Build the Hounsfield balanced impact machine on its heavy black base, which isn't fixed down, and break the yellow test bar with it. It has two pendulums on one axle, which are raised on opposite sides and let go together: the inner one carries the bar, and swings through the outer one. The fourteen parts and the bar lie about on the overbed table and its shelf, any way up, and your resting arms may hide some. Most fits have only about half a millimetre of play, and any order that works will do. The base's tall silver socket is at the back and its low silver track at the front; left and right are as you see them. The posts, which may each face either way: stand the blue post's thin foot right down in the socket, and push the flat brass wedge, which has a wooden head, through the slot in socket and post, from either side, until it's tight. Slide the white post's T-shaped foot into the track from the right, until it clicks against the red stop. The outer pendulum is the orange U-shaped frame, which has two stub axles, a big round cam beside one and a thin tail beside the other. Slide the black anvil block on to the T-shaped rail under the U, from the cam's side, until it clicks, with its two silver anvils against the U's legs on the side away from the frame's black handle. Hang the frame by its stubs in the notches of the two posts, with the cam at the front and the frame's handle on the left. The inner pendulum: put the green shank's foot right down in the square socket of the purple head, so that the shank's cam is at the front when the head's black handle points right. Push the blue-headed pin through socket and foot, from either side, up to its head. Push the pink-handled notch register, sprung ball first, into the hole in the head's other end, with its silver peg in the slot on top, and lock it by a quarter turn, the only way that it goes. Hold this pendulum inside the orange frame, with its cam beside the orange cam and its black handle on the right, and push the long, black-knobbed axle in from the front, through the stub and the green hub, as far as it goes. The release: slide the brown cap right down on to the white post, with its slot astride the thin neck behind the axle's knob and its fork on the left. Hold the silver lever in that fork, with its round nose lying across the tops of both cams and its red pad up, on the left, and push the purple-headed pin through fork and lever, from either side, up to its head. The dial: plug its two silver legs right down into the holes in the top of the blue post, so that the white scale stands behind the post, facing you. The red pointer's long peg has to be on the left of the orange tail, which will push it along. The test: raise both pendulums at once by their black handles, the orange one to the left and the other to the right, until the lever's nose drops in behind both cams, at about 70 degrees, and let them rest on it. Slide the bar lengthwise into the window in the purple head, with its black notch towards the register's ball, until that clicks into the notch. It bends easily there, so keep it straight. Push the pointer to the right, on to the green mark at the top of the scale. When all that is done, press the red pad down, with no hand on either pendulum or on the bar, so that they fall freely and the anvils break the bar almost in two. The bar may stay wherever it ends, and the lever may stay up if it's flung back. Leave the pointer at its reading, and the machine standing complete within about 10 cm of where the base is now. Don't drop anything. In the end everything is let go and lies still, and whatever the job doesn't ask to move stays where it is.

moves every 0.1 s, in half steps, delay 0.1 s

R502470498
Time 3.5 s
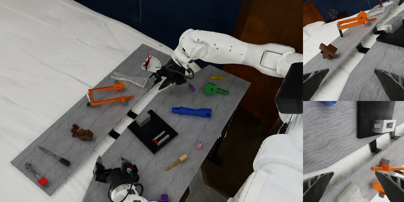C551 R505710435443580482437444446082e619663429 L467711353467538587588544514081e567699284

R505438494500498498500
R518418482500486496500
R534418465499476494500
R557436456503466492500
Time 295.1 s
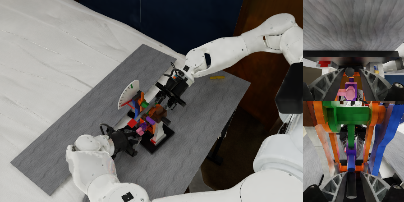C551 R507707398437545437429498570027e617641437 L492718381559553561428500570026e492646286

R502504500
R502504498
R502504498
R502504498
hold
R500500500502500500474 L502500500500500500474
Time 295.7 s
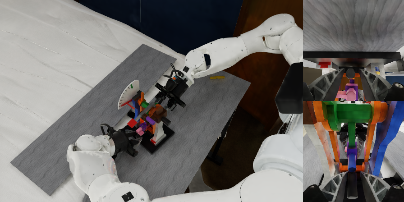C551 R507708397437545437429499570027e617641437 L492718381559553560428501570026e492646287

R500500500502500500474 L502500500500500500474
R500498500500500500487 L500500500500500500487
R500498500500500500487 L498500500500500500486
R500498500500500500487 L498500500500500500486
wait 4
R507494507502500498490 L491496493495500506490
R513490513507500495490 L484490484489500511490
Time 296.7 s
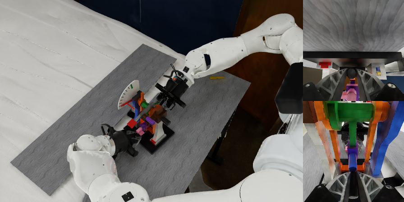C551 R507708397437546437429499570014e618640438 L492718381559554560429501570014e491644286

R518480522511500491490 L473480473480498520490
R523472527513500489490 L467474466475498526490
R523466529513500489490 L465468466475500528490
R521464526513500489490 L467464468475500526490
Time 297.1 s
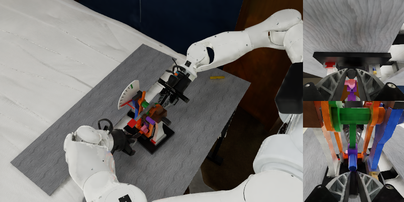C551 R512704402442556441429499570014e621636438 L487714375549572549428501570014e490635283

R518460524513500489490 L469460471473500525490
R516456522513500489490 L469458473473500527490
R510454519513500489490 L472454475475502528490
R508452517513500491490 L474452477475502528490
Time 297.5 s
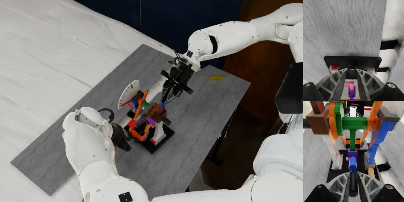C551 R515696405448567447428500570014e624630439 L481706369534588534428501570014e490625282

R505450513513500491490 L478450480475500528490
R503448510515500491490 L482448484475500526490
R497448506515500491490 L483446486475502526490
R494446503513500491490 L485446488473502527490
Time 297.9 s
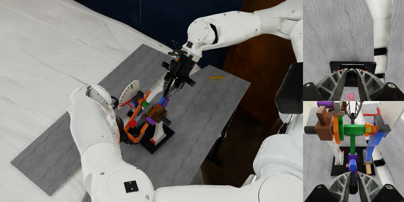C551 R517689407453575453429499570014e624626439 L478698366520596519428501569014e491615284

R490446499513498491490 L489444493473500527490
R486446497515498491490 L492444495475500528490
R484454494511498493490 L494454497482502522490
R485462492508498497490 L498464500486502517490
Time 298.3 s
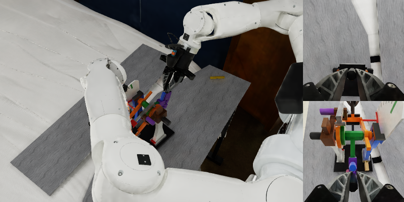C551 R517680407461583460428500570014e620621439 L476686365500600499428500570014e494605292

R488478495 L500480500491500509490
R492488497 L500492500e509482509
R494494499
R494494499
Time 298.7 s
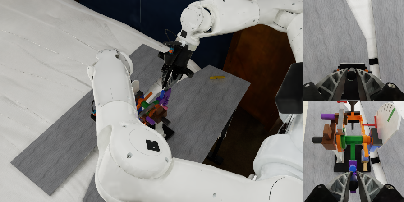C551 R516678406462584462428499570014e618619439 L476684365496600496428500569014e496601295

R496494498
R496494498
R496494500
R496496500
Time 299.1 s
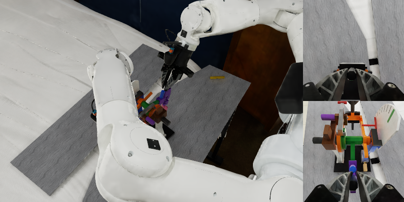C551 R516677406461584462428498569014e617619439 L476684365496600495428500570014e496601295

hold
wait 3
R500504502 L498506500504500496490
R502506502498500502490 L498512500507500493490
R502510502496502504490 L500516500507500493490
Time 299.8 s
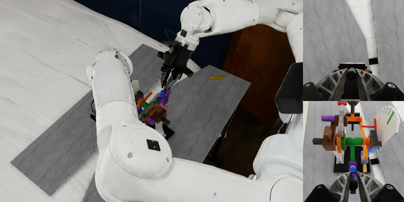C551 R515677406461584462428498569014e618619439 L476685365497600497428500570014e496601294

R504510502 L500514500507500495490
R504510502 L500514500507500495490
R504512502498500500490 L500514500507498495490e501498494
R504514504 L500514500505498494490e502496498
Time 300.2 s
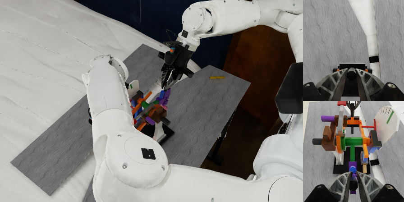C551 R515678406459582460428498569014e619620439 L476688365502600503428500569014e494603292

R506512503 L500506498
R506510503
R506510503
R506510503
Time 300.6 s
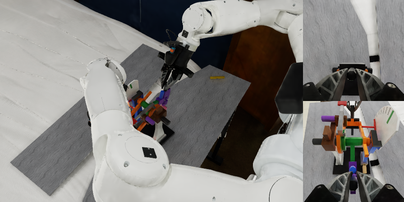C551 R515678406459582459428498569014e619621439 L476688365503600503428500569014e495602291

R506510503
R504508502
R504506500
R504506500
R502504500
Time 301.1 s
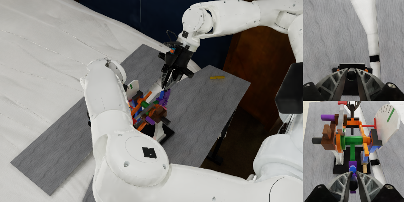C551 R515679406459582460428498569014e619621439 L476688365503600503428500569014e495602291

hold
R502502500500500500514 L498502500500500500514
R500502500500500500513 L498502500500500500512
R500500500500500502510 L500500500500500500510
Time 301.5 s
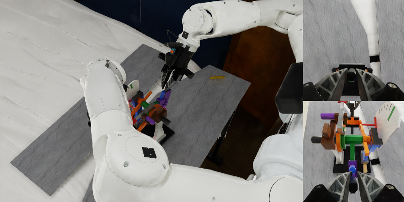C551 R516679407459582460428498570020e619621439 L476688365503600503428500569020e495602291

R498496500
R500496500
hold
hold
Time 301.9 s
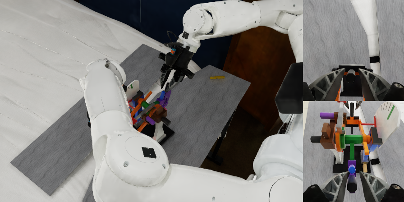C551 R516679407458582460428498570025e621621439 L476688365503600503428500569025e495602291

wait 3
R509480509 L500484500
R518460518 L498470500
R534464538502506498500 L496458500
R547478549502510496500 L496454500
R566506559503518492500 L496460500
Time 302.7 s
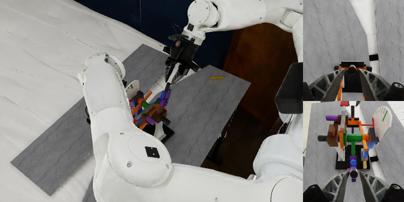C551 R523673412459582461430499571025e627620438 L476681364504600503428501569025e496599291

R578526566505522490500 L496468502e514472503
R587544569505524490500 L498484500e512476505
R589548572505528488500 L496494500
R591552572505528488508
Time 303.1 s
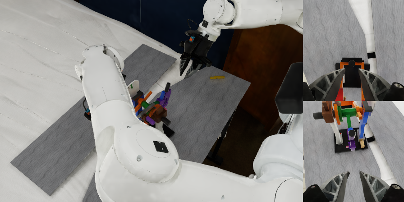C551 R539681426460587471442501582025e641622434 L476677364504600503428500569025e498596291

R591552570505526488508
R593554570503528488511
R593554570503528488507
R595554570503528486505 Le509484507
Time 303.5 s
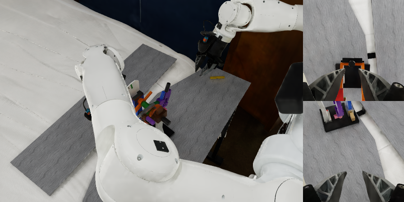C551 R557691440462591481458501591039e654626429 L476677364503600503428500569025e498595291

R595554570503528486500 Le509482507
R593554570503528488500 L496498498
R595554570505526488500 L498500500
R595554570505526486500
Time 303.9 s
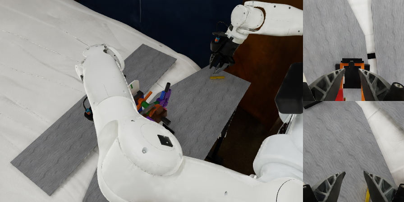C551 R575701454467594491476501597040e663628423 L475677364503600503428500569025e499594292

R596554568503528486500
R579546556503522490500
R564538545503518492500 Le509486507
R536520524503510494500 Le507486507
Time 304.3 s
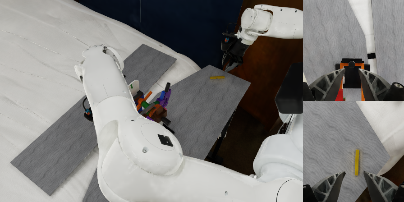C551 R591710466473596498491500600040e666628420 L476677365504600503428500569025e499593292

R513508507
hold
hold
hold
hold
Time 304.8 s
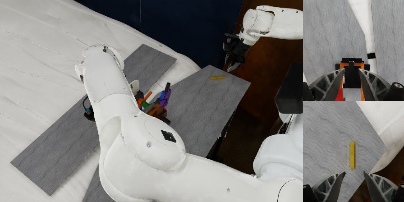C551 R592711466474596499493499600040e667629419 L475677364503600503428500569025e500592293

hold
hold
R494522499500500500488
R488544497498502500488
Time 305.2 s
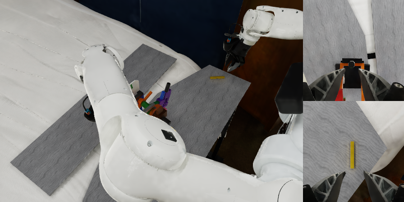C551 R592712467474596499493499600038e666628420 L475677364503600503428500569025e500592293

R486556495498502500486
R486554497498502500492
R490542495
R492530497
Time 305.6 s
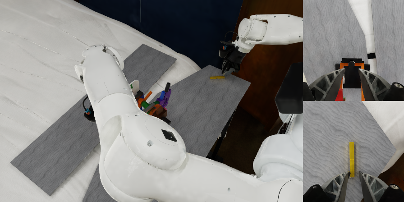C551 R589723466474596499495500600022e663628423 L475677364503600503428500569025e500592293

R494516499
R498506500
hold
hold
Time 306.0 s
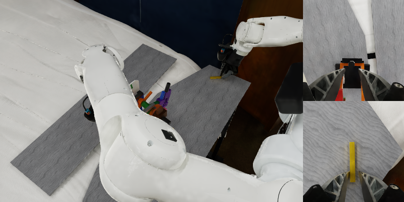C551 R589725466474597499495500600022e661628424 L475677364503600503428500569025e500592293

hold
R500498500500500500478
R500500498500500500478
R500500500500500500491
R500500500500500500493
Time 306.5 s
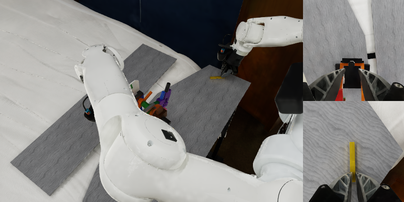C551 R589725466474597499495500600008e661628424 L475677364503600503428500569025e500592293

R500500500500500500493
R500500500500500500493
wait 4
R498478500
R496458500500498502493
R476428500490496521493
R462410496480494534493
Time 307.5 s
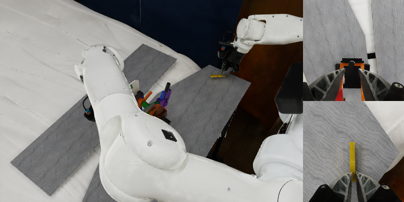C551 R588719465472596495493503600008e662628423 L475677364503600503428500569025e500592293

R449400487476502540493
R439400468469510543493
R437414443468520535493
R441426430469528527493
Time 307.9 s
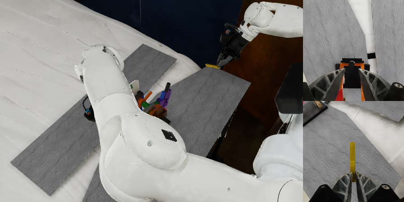C551 R575698457444580478496524597008e667630419 L475677364503600503428500569025e500592293

R439442411474530517493
R443458406477532508493
R449470408482528502493
R454478419486524501493e514502483
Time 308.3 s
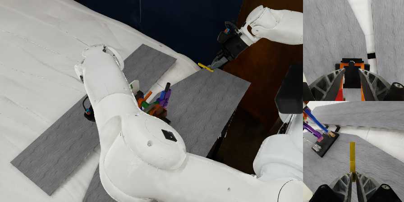C551 R563690439433572480516540590008e672633414 L475677364503600503428500569025e500592293

R458484423488522497493e504490496
R464496424489520491493
R462500420489518489493
R458502419491516487493
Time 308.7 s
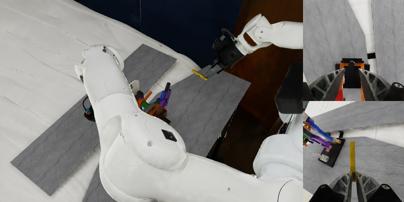C551 R555688425434573486533546582008e671632415 L475677364503600503428500569025e500592293

R455506413494516483493
R449510408494516481493
R444514396496514476493
R441518391497514470493
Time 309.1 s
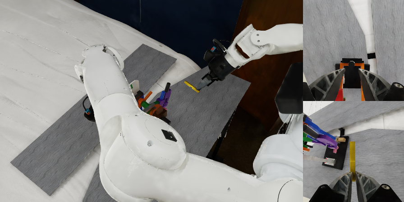C551 R546689411440580491550545574008e660628424 L475677364503600503428500569025e500592293

R440518399499508472493
R438514419503504474493
R449510452502502482493
R458506476503498490493e415498509
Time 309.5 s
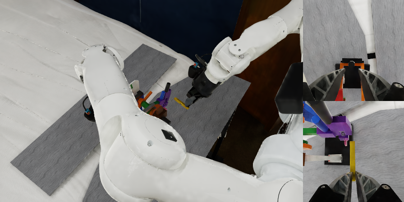C551 R535693395456590495565535567008e630620437 L475677364503600503428500569025e500592293

R479504494e461508504
R493504493
hold
hold
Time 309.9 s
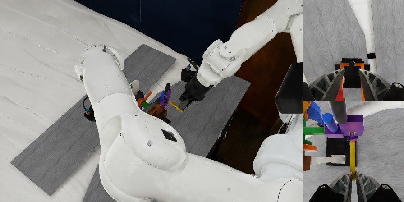C551 R531693393459591496566533568008e621619439 L475677364503600503428500569025e500592293

hold
R493500505
R489500511498500500493
R489500511
R491500509498502502493
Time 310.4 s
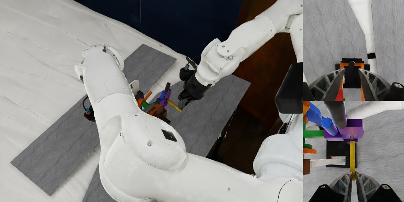C551 R530693394459591495566533567008e621619439 L475677364503600503428500569025e500592293

R491500507
R491498509
R489498511
R493498505e498512502
